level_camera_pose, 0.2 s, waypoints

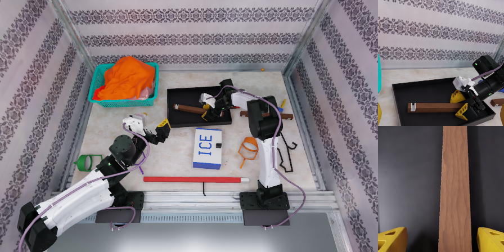R 67 922 611, -70 71 10, 17 2 99, 53. L -139 670 417, 43 3 90, 88 -23 -41, 93. Camera 945, -1 87 50, 100 2 0
R517730403430571510517502599053 L465668354543503590588477459093

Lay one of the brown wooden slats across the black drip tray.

R517731404431571514520501598052
